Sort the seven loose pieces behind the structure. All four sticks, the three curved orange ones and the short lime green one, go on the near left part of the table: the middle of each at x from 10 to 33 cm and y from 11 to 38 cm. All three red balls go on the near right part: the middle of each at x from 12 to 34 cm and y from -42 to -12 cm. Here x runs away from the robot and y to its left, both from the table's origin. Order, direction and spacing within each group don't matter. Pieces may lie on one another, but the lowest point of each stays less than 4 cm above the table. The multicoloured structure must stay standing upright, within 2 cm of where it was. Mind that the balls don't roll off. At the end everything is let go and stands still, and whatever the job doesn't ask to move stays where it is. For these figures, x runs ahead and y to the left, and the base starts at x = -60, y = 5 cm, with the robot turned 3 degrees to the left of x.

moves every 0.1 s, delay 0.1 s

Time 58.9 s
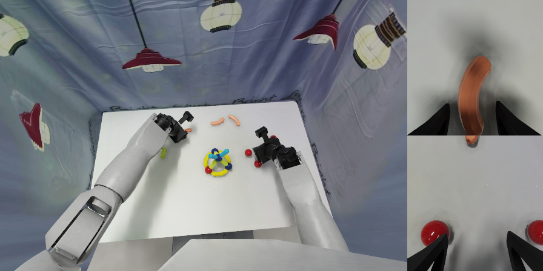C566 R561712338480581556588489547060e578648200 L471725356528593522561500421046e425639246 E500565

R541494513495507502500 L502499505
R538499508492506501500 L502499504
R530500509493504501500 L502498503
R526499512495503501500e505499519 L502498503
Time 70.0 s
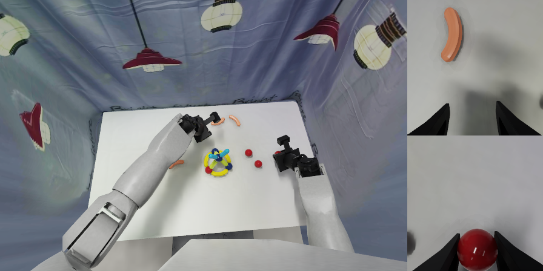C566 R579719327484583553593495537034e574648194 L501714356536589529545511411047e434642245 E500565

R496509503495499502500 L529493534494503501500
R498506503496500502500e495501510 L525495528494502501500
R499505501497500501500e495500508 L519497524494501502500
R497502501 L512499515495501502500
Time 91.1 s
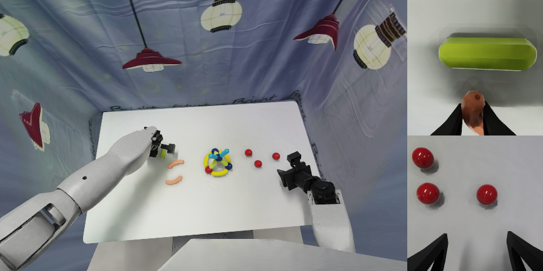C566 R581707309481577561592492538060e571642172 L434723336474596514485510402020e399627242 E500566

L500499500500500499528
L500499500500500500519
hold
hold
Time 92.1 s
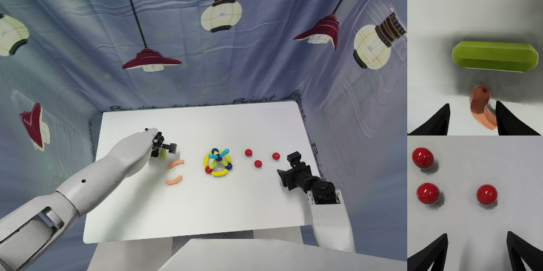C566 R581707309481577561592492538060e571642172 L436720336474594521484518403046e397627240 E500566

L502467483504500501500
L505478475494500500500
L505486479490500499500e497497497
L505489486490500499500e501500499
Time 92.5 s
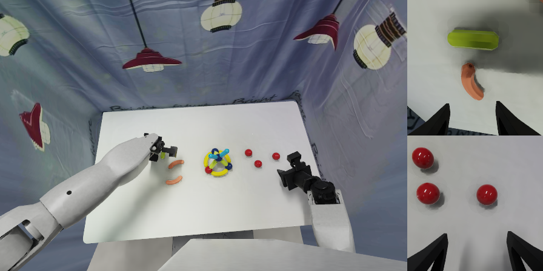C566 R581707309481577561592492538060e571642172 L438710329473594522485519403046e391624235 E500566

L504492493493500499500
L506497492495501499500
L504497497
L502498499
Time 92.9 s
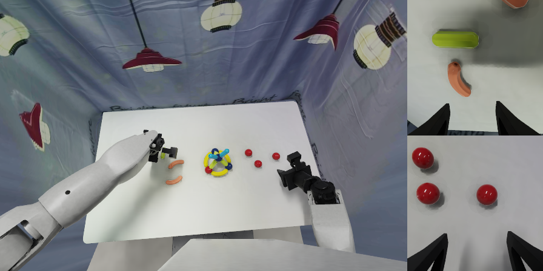C566 R581707309481577561592492538060e571642172 L439708325474595514485510402046e391624235 E500566

hold
hold
L500498501
hold
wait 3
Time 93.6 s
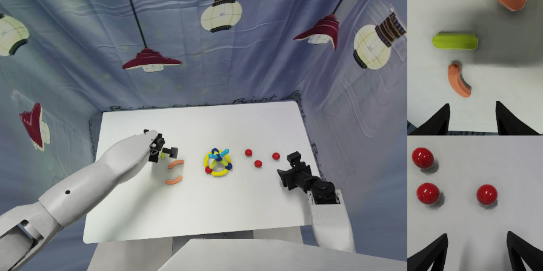C566 R581707309481577561592492538060e571642172 L439708325474596514485510402046e391624235 E500566

hold
hold
hold
hold
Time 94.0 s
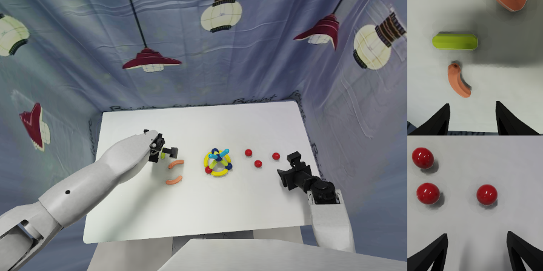C566 R581707309481577561592492538060e571642172 L439708325474596514485510402046e391624236 E500566

hold
hold
hold
hold
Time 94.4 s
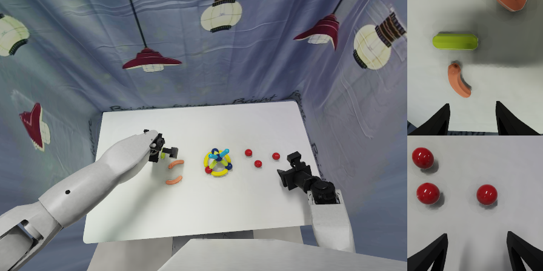C566 R581707309481577561592492538060e571642172 L439708325474596514485510402046e391624236 E500566

hold
hold
hold
hold
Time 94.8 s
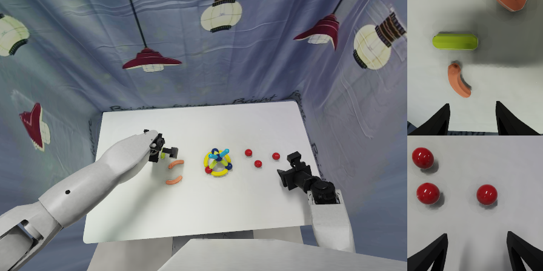C566 R581707309481577561592492538060e571642172 L439708325474596514485510402046e391624236 E500566

done
